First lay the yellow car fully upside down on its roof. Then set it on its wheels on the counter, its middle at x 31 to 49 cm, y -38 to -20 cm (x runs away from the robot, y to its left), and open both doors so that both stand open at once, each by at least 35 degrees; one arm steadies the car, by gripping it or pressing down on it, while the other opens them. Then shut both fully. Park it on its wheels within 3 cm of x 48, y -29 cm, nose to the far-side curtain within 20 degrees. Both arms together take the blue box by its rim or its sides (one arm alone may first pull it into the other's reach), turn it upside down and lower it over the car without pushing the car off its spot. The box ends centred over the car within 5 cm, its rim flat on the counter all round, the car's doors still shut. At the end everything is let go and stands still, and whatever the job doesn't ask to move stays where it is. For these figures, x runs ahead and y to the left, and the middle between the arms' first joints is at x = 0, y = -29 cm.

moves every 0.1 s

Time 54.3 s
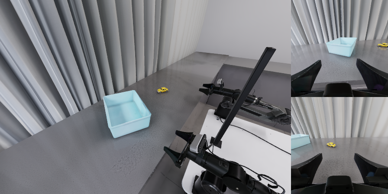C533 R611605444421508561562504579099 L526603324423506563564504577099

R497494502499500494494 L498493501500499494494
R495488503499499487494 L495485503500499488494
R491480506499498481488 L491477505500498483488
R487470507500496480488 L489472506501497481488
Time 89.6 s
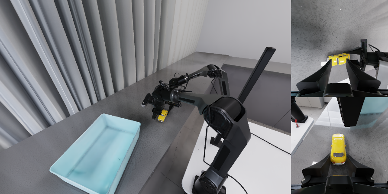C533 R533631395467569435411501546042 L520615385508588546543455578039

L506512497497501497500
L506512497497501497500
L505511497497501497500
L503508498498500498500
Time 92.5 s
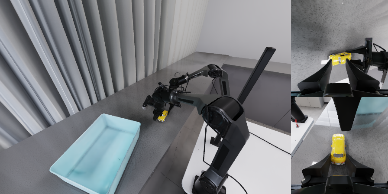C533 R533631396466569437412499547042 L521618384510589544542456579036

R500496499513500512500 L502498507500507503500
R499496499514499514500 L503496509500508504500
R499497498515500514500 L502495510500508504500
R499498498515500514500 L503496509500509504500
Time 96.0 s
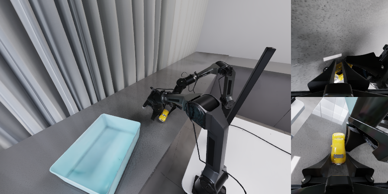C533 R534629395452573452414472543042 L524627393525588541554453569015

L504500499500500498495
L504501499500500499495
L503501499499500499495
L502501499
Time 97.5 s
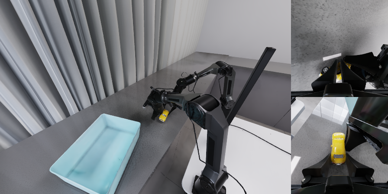C533 R534629395452573452414472544042 L525627393526588540554452570007

L492498502499493497500
L490498502498489496500
L491498502499490497500
L492498502500493498500
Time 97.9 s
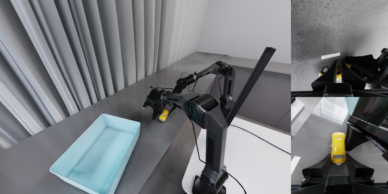C533 R534629395452573452415472544042 L525627393527588539547452574007

L492499502501496499500
L492498502501497500500
L492499502501497500500
L493498502501497500500
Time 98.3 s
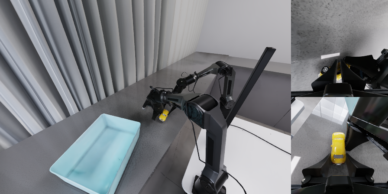C533 R534629395451573452415472544042 L525627393527588539546452575007

L494499502
L494499501
L495499501
L496499501
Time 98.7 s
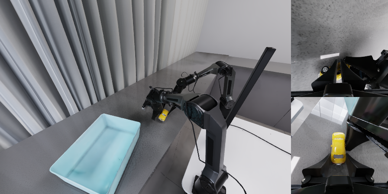C533 R534629395451573453415472544042 L524627394527588540545452575007

L497500500
R502501499 L497500500
R502501499 L498500500
R502501499
R502501499 L498500499499495498500
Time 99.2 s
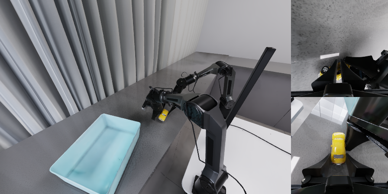C533 R533629395451573453415471544042 L524627394527588540544452576007

L497500499497489496500
L496500499496485493500
L495500499495484492500
L495500498495482492500
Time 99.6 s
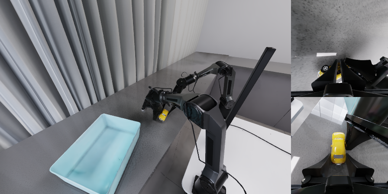C533 R533629395451573453415471544042 L523626393527587540529453583007

L495501498495481491500
L495501497494480491500
L495501497494479490500
L496501497494479490500
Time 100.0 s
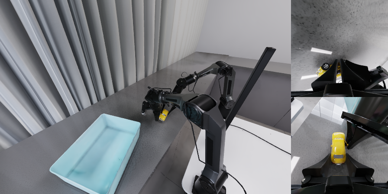C533 R533629395451573453415471544042 L522626393527587541508456589007

L496501496493479490500
L496501496494479490500
L497501496494480490500
L497501496494481491500
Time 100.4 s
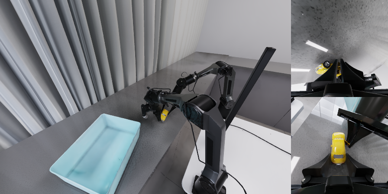C533 R534629395451573452415471544042 L521626392527587541483463591007

L498501497494482492500
L499501498496488495500
L500501498498494497500
hold
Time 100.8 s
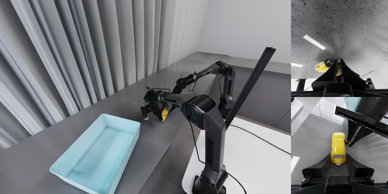C533 R534629395451573452415471544042 L520627391527587541467469589007

hold
hold
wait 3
L501501499500500500510
L501500500500500500510
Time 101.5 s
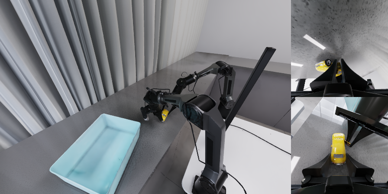C533 R534629395451573452415472544042 L520627391527587541466469589013

L499499499500500501506
R499501501 L498499499
R499501501 L494492495502501503500
L490485491504501506500
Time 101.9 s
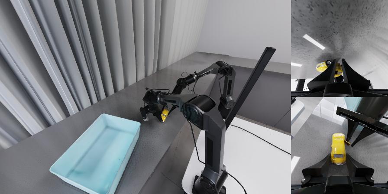C533 R534629395451573452415472544042 L519626390526587541464469588016

R499501501 L491478488506501508505
R499501501 L493475487506501510505
L499477488507501511505
L503479490507501512500
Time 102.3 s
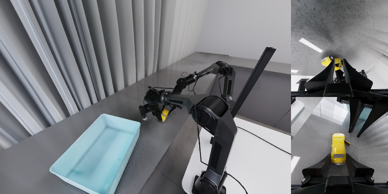C533 R534629395451573452415472544042 L517620386519586547466461586022

R498502502496500496500 L511486493506508514500
R498503502492500492500 L517492496505515515500
R497504501488499488500 L522497498503521517500
R498503502487499487500 L525500499503523517500
